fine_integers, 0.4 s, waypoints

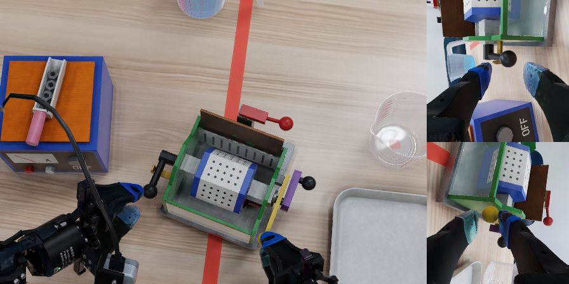R 222 -65 75, 74 56 -38, 39 10 91, 19. L 255 105 75, 65 -61 -45, -49 12 -86, 33. Camera 57 -20 913, 33 4 -94, 13 -99 0
22212,-6494,7494,11855,19807,14369,1945,25472,10476,7504,-12470,21173,-14482,3305

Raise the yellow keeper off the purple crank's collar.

22488,-6425,7694,11852,19764,14410,1834,25471,10473,7507,-12465,21191,-14493,3192
